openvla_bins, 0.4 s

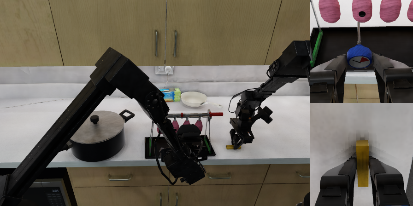R 357 192 866, 1 88 47, 3 47 -88, 14. L 86 156 716, -6 -16 99, 100 -3 6, 29. Camera 591, 0 -88 -47

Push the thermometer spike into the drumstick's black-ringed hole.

128 128 128 128 128 128 0 128 128 128 128 128 128 0
